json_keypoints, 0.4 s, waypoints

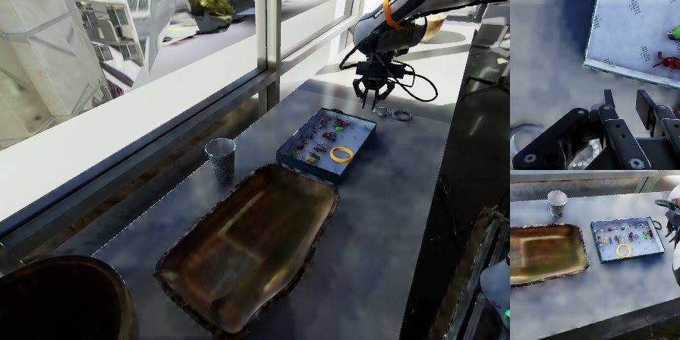R 541 -346 88, -2 -3 -100, 93 36 -3, 28. Camera 203 568 574, 54 -53 -66, -72 -69 -4
{"arm": {"points": [543.3, -343.0, 208.4, 518.3, -354.8, 89.2, 563.5, -337.6, 87.8]}}

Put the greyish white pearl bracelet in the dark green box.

{"arm": {"points": [559.5, -480.3, 182.6, 535.9, -482.8, 62.6, 583.3, -478.3, 62.7]}}
